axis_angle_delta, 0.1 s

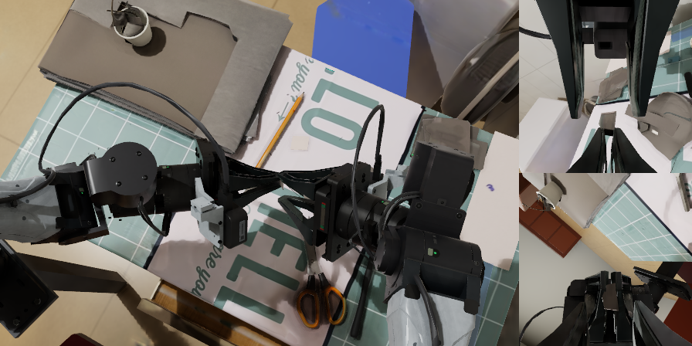R 361 49 182, -19 83 -52, -57 -53 -63, 31. L 355 76 163, 76 -62 -20, -58 -52 -62, 7. Camera 239 -16 826, 17 16 -97, 69 -73 0

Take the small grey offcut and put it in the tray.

right position: 0.3 0.2 -0.5; rotation: -0.72 0.48 -0.51 0.8; gripper: 2.5
left gripper: 0.6
